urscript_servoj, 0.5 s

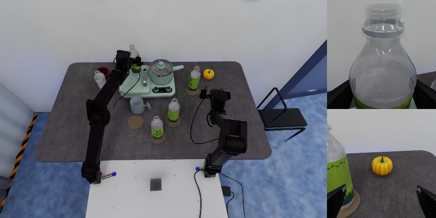R joints -10 86 37 39 0 0, 440 -381 167, 96 -17 -23, -18 -98 0, 87. L joints -16 142 133 -4 0 -2, 682 98 228, 93 -27 -24, -28 -96 2, 64. Camera -198 -42 977, 53 -3 -85, -5 -100 0
servoj([-0.1695, 1.5069, 0.6419, 0.6734, 0.0032, -0.0029]) # right
rq_move(2) # right
servoj([-0.2798, 2.4769, 2.3172, -0.0764, -0.0040, -0.0322]) # left
rq_move(69) # left

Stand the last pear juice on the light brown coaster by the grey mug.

rq_move(0) # right
servoj([-0.2721, 1.9808, 1.6320, 0.1428, 0.0700, -0.0106]) # left
rq_move(85) # left
